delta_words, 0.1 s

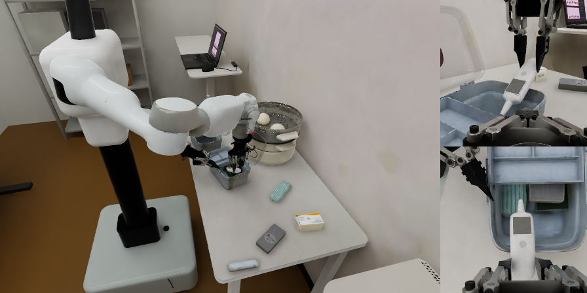R 71 688 766, -5 100 7, 87 1 49, 31. L -10 725 820, 86 20 -47, -48 0 -87, 0. Camera 822, 0 59 80, 100 0 0

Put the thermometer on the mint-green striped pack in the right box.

R left 16 down 22 away 13 tipaway 2 tipleft 2 close 13 L right 1 down 2 away 1 tipaway 0 open 1
